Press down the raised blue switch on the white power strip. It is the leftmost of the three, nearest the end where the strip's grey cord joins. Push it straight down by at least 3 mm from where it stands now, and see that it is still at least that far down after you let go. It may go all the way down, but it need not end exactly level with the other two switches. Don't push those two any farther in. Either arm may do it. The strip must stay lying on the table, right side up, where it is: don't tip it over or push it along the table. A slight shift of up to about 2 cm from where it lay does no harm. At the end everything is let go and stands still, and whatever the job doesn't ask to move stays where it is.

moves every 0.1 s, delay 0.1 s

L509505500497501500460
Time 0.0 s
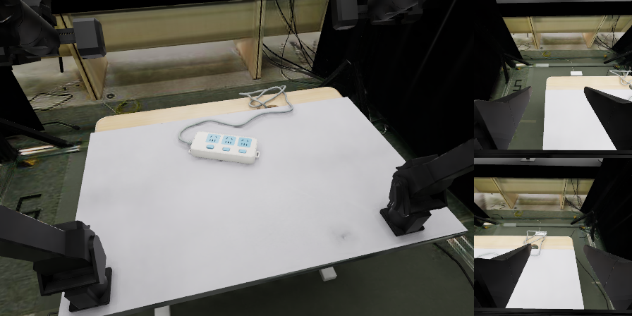C546 R568564418483563576598501522087 L416566383482566573597501523087

L519509500494503500460
L534517499489505500460
L545522499485506499460
L550526499483506499473
L549526499484506499487
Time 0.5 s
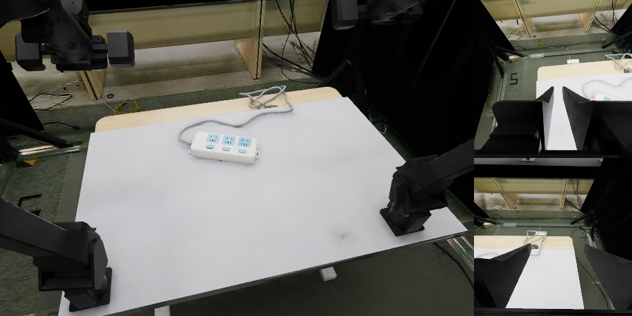C546 R568564418483563576598501522087 L434575382489580559599504513000

L549527499484507499500
L548528499484507500500
L548530499483507500500
L547530500483507499500
L546531499484507499500
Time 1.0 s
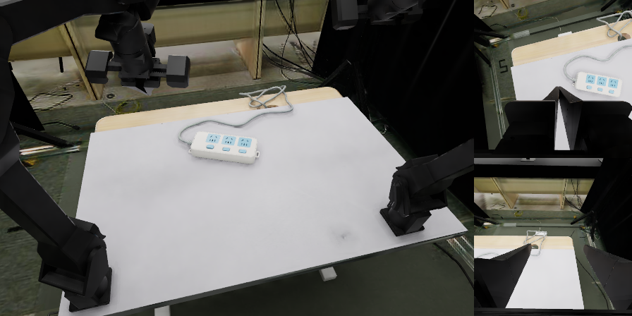C546 R568564418483563576598501522087 L458590381494594534600506499000

L545533499484507499500
L543536499484507499500
L541537499483506499500
L534536499485506499500
L528533499487505499500
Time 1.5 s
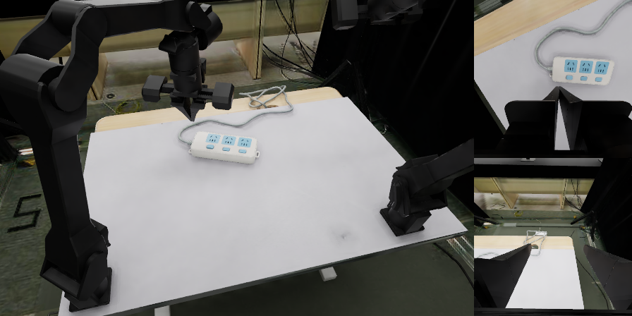C546 R568564418483563576598501522087 L479608380498600507599503487000

L519525499491504499500
L512518499494503500500
L505508501
L501502501
hold
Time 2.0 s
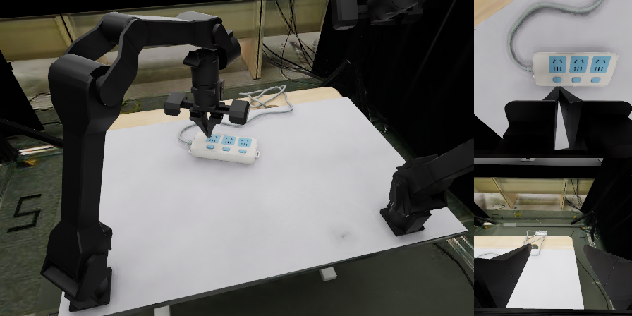C546 R568564418483563576598501522087 L484616380498600498598501482000

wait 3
L500506500
L500514502
L500518501
L500518501
L500514500
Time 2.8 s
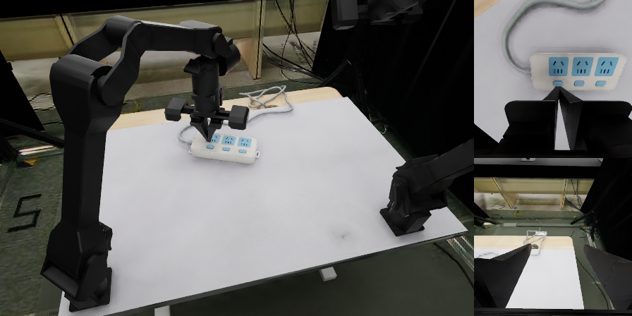C546 R568564418483563576598501522087 L484622380498600498598501482000

L500511500
L500508500
L500508500
L500507500
L500508500
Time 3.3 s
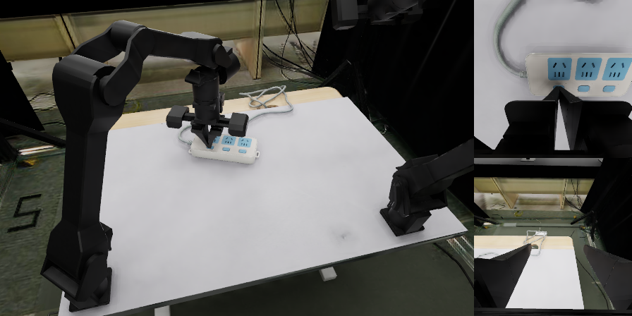C546 R568564418483563576598501522087 L484626380499600498598501482000

L500502500
L500498499
hold
hold
hold
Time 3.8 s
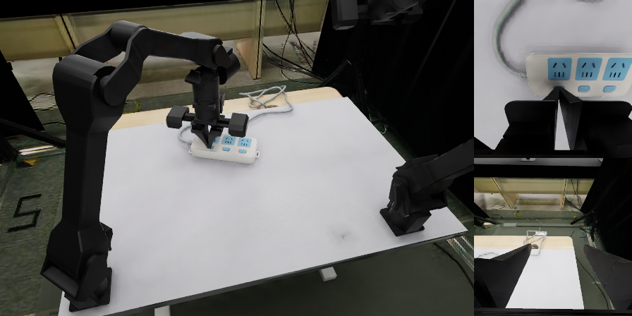C546 R568564418483563576598501522087 L484626380499600498598501482000

hold
L500493500501500499500
L500486500503500498500
L499474499506500497540
L499465499509500495540
L497459496510500494540
L496457493510500494540
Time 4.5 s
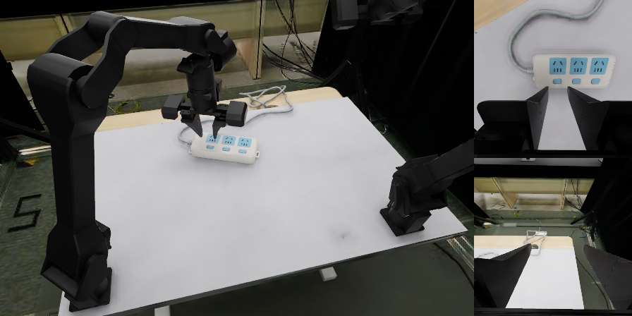C546 R568564418483563576598501522087 L484613380505600509598497482048

L495463491509500496538
L496471491508500496526
L497485494504500498500
L499495498
hold
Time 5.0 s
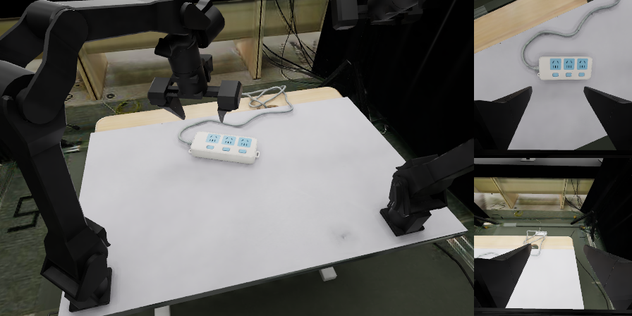C546 R568564418483563576598501522087 L482601377510598518598493482086

hold
hold
hold
hold
hold
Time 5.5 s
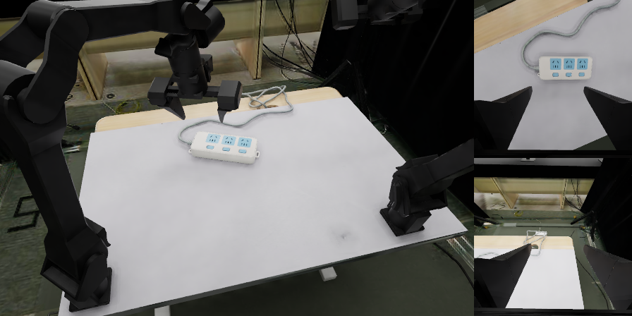C546 R568564418483563576598501522087 L482601377510598519598493482086

hold
hold
hold
hold
hold
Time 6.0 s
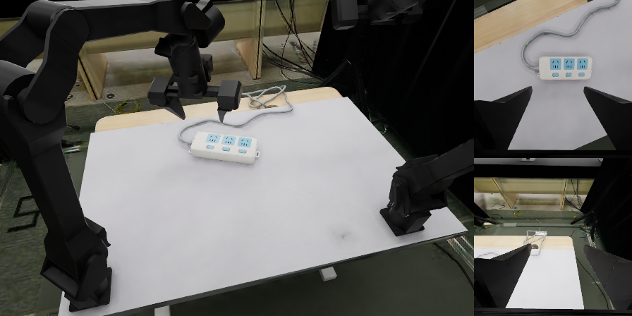C546 R568564418483563576598501522087 L482601377510598519598493482086

hold
hold
hold
hold
hold
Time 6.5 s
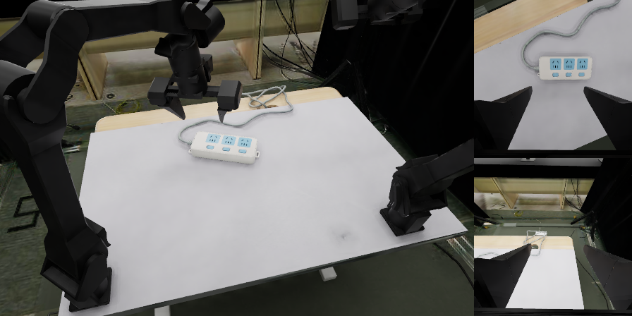C546 R568564418483563576598501522087 L482601377510598519598493482086

done
